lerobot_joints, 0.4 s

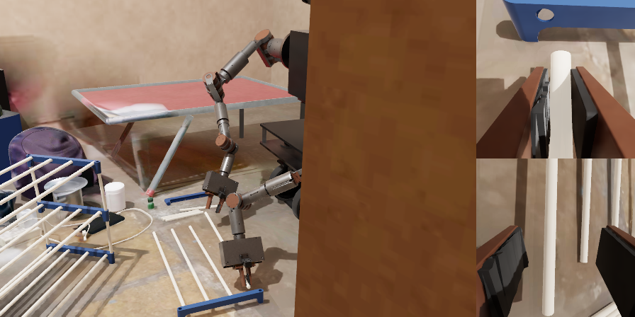R joints -36 94 -18 -52 21 33 18, 445 -4 92, 47 43 -78, 85 1 52, 44. L joints -109 -92 119 -43 22 82 -137, 474 473 40, 5 61 -79, 100 -1 6, 11. Camera 942 1677 958, -32 -88 -34, -94 34 0
{"right_j1.pos": -36.0, "right_j2.pos": 94.3, "right_j3.pos": -18.5, "right_j4.pos": -52.2, "right_j5.pos": 20.5, "right_j6.pos": 33.0, "right_j7.pos": 18.2, "right_grip.pos": 61, "left_j1.pos": -108.8, "left_j2.pos": -91.6, "left_j3.pos": 119.4, "left_j4.pos": -43.1, "left_j5.pos": 21.6, "left_j6.pos": 82.4, "left_j7.pos": -137.2, "left_grip.pos": 16}

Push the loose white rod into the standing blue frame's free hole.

{"right_j1.pos": -37.0, "right_j2.pos": 93.5, "right_j3.pos": -17.7, "right_j4.pos": -52.1, "right_j5.pos": 17.0, "right_j6.pos": 31.3, "right_j7.pos": 20.2, "right_grip.pos": 61, "left_j1.pos": -108.8, "left_j2.pos": -91.6, "left_j3.pos": 119.4, "left_j4.pos": -43.1, "left_j5.pos": 21.6, "left_j6.pos": 82.4, "left_j7.pos": -137.3, "left_grip.pos": 0}
